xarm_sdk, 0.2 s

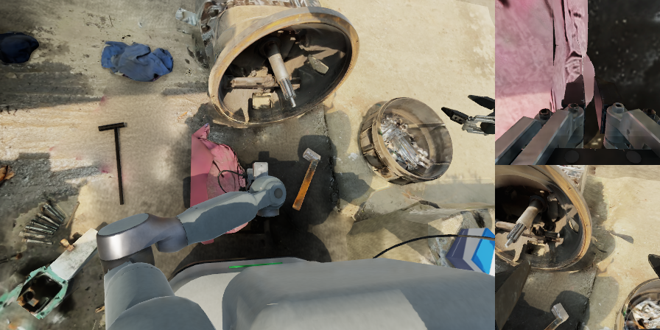R 419 -456 549, 75 30 -59, 37 -93 0, 101. L 274 -25 55, 15 -3 -99, 0 -100 3, 9. Camera 150 196 1028, 22 -23 -95, -6 -97 22
right.set_servo_cartesian([419.5, -455.8, 549.4, -179.6, -53.5, 21.3])
right.set_gripper_position(850)
left.set_servo_cartesian([273.5, -25.5, 55.0, 178.4, -8.4, 0.2])
left.set_gripper_position(75)

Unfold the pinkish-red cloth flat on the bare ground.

left.set_servo_cartesian([271.8, -23.7, 58.9, 178.3, -8.3, 0.3])
left.set_gripper_position(0)
